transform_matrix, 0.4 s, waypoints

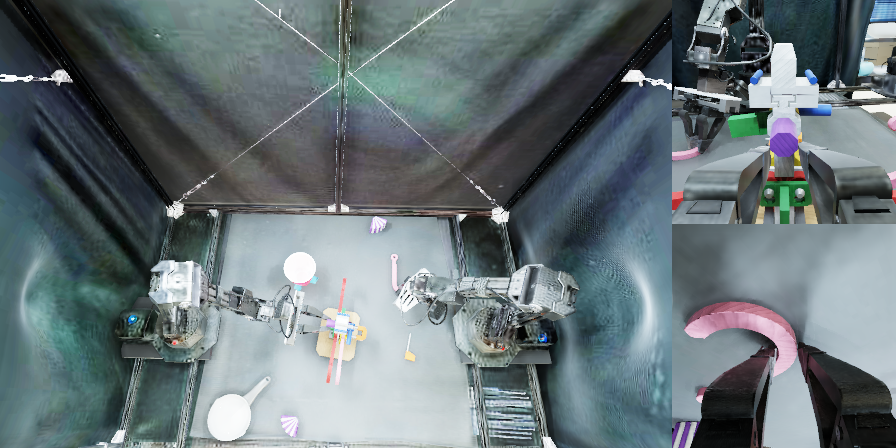R 134 -207 14, 19 22 -96, -76 65 0, 15. L -2 28 134, -16 -99 -2, -99 16 0, 19. Camera -219 16 1240, 44 -1 -90, 1 -100 1
right matrix: -0.626 -0.757 0.188 0.134 -0.724 0.654 0.219 -0.207 -0.289 0.001 -0.957 0.014; gripper: 0.015
left matrix: -0.006 -0.987 -0.158 -0.002 -0.016 0.158 -0.987 0.028 1.000 -0.003 -0.017 0.134; gripper: 0.019

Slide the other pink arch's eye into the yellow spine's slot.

right matrix: -0.726 -0.596 0.343 0.162 -0.491 0.798 0.349 -0.215 -0.482 0.085 -0.872 0.128; gripper: 0.000
left matrix: -0.005 -0.988 -0.157 -0.002 -0.015 0.158 -0.987 0.028 1.000 -0.003 -0.016 0.134; gripper: 0.008
